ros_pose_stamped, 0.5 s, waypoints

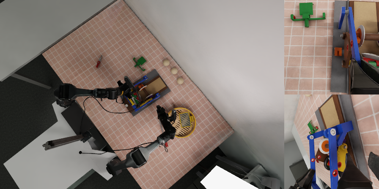R 488 -184 106, 22 74 -64, -34 -55 -76, 33. L 421 54 145, 53 -2 -85, -5 -100 0, 8. Camera 341 -178 1400, 9 11 -99, 78 -63 0
right_pose: {position: {x: 0.4883, y: -0.1838, z: 0.1063}, orientation: {x: -0.881, y: 0.205, z: -0.026, w: 0.425}}
right_gripper: {position: 0.0332}
left_pose: {position: {x: 0.4207, y: 0.0535, z: 0.1446}, orientation: {x: 0.961, y: -0.023, z: 0.275, w: 0.004}}
left_gripper: {position: 0.0081}

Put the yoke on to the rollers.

right_pose: {position: {x: 0.4883, y: -0.1838, z: 0.1061}, orientation: {x: -0.881, y: 0.206, z: -0.026, w: 0.424}}
right_gripper: {position: 0.0333}
left_pose: {position: {x: 0.4167, y: 0.0561, z: 0.1458}, orientation: {x: 0.963, y: 0.004, z: 0.271, w: -0.001}}
left_gripper: {position: 0.0000}
